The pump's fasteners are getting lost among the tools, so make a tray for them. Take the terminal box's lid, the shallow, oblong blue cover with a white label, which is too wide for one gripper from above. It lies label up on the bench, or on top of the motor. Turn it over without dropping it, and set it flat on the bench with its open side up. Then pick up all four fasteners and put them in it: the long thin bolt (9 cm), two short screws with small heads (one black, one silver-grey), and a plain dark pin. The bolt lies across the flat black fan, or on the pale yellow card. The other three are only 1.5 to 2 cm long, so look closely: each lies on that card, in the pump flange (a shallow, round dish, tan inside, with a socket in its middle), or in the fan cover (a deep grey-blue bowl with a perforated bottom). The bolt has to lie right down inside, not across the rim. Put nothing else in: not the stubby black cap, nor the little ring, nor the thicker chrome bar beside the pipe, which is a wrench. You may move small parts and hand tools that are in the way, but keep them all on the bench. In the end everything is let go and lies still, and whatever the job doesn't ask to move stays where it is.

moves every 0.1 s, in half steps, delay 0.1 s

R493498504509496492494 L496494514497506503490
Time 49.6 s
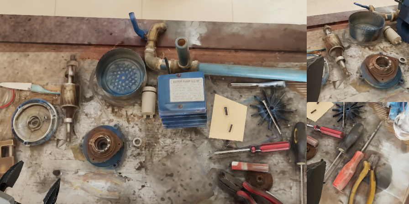C573 R590677262465559573591502542080e578669198 L432678270539524589592497461080e429697211

R485498507518492484494 L493488525494512505490
R451498526533478468500 L495478568489522509478
R420500543543468458500e481550482 L498474602488528510484
R389502559547458451494e482554492 L527480620485526507479e457424585
R373504565549454450494 L550494616484522503487e477436583
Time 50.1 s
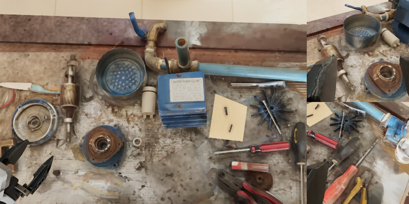C573 R582677267466549580584477550073e576676197 L433673282550531581585500448053e422689220

R365504570547448451500 L585504595484522500483
R367510570545448451500 L598510582487518503490
R370512570542444453494 L609522562485518505486
R373512567542444453494 L613528551485518507491
R379514565542444453500 L619532540485518510486
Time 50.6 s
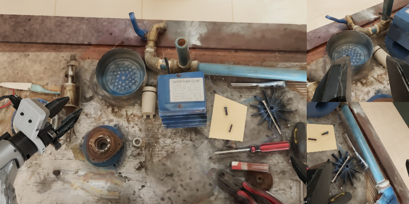C573 R554677282450534579547433558066e576684205 L452672302561538570576498435029e421679239

R385516563540444455500 L625534534485520513491e526474573
R398518559539446453492 L616536524485520516487e528472563
R408522556540450452492 L604534519486520515491
R424526547536458453495 L571524515492514509486
R438528541533464456500 L540514510494510508491
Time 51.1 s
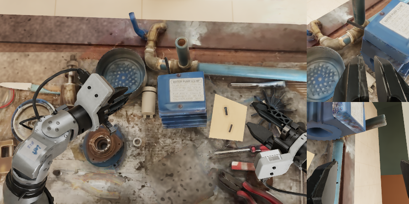C573 R531676296431529566498408539057e580682225 L477677309566549556566498424005e427675253

R460526527522476465500 L511502506500504506500e500480503
R473520515516484476500 L504490507e493480495
R487512506508492485500 L503486503
R491500502505494493500 L508480503506502495500
R496496501 L503478503507500496500
